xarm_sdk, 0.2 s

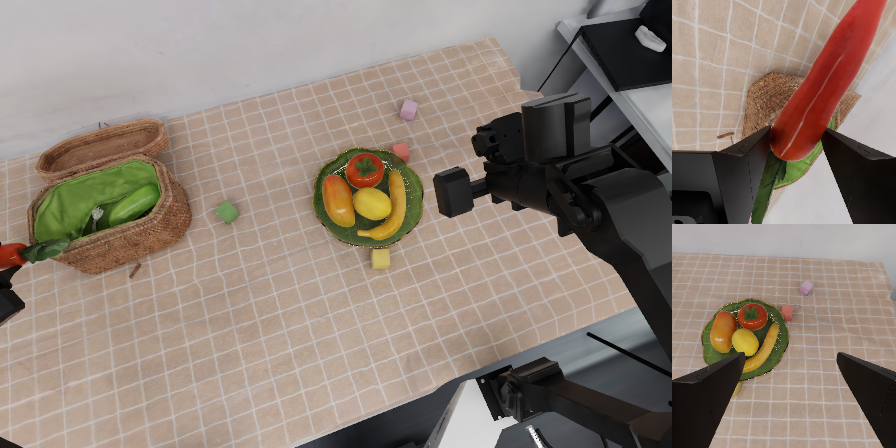R 353 -299 254, 65 0 -76, 2 -100 1, 85. L 491 457 180, 50 -16 -85, 84 33 43, 41. Camera 146 2 756, 36 -13 -93, -33 -94 0
right.set_servo_cartesian([353.4, -298.7, 254.2, 179.1, -40.2, 1.5])
right.set_gripper_position(845)
left.set_servo_cartesian([490.6, 457.1, 179.7, 153.0, 17.7, 102.6])
left.set_gripper_position(403)

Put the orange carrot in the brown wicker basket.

right.set_servo_cartesian([353.5, -298.7, 254.4, 179.1, -40.3, 1.5])
right.set_gripper_position(847)
left.set_servo_cartesian([517.9, 413.3, 208.7, 151.6, 24.4, 112.2])
left.set_gripper_position(0)
